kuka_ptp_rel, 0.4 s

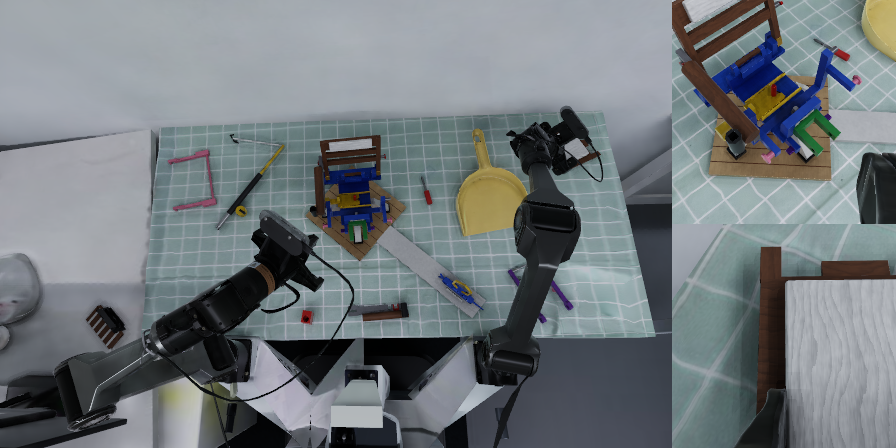R joints -10 135 -100 -52 44 89, 514 -518 46, 29 -61 -74, -90 -44 1, 83. L joints -61 57 -62 22 53 -29, 197 83 331, 60 -48 -65, -63 -78 0, 0. Camera 0 -11 1062, 30 6 -95, 1 -100 -6

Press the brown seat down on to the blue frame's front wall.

R: PTP_REL {A1 0.38, A2 -2.90, A3 -1.77, A4 3.29, A5 3.30, A6 -4.44}
R: GRIP(42.2)
